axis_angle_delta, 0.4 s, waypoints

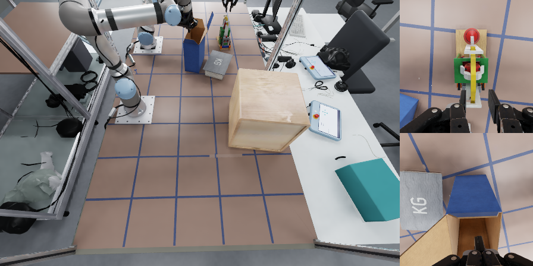R 391 -10 362, 9 37 -93, -97 26 1, 0. L 699 391 295, 0 0 -100, 99 11 0, 31. Camera 421 -1124 993, 3 49 -87, 100 -3 2

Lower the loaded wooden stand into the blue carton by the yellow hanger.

right position: 0.0 0.1 0.1; rotation: -0.47 -0.28 0.84 0.7
left position: -0.2 0.2 -1.4; rotation: -0.45 -0.82 -0.35 0.4; gripper: 3.0
